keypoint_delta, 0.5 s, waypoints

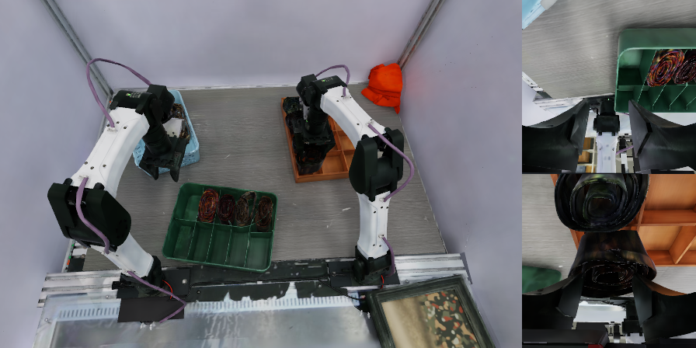R 171 774 475, 0 100 -3, 99 0 10, 67. L -261 699 357, 0 100 -2, 99 0 -13, 52. Camera 873, 1 89 46, 100 -1 0

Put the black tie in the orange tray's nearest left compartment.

R500528499513500502487500500 L500500500505500500496500501
